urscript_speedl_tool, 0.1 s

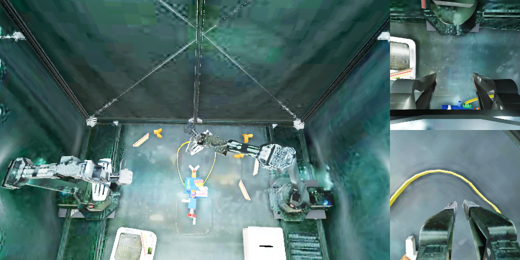R 20 1171 494, -30 90 31, 71 0 70, 5. L -315 954 229, 9 100 1, -1 -1 100, 51. Camera 1231, 2 90 44, 100 -2 0

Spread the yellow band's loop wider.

speedl(in_tool([-0.002, 0.013, 0.026, 0.01, -0.04, 0.04]), a=5) # right
rq_move(234) # right
speedl(in_tool([0.000, 0.000, 0.000, 0.00, 0.00, 0.00]), a=5) # left
rq_move(0) # left
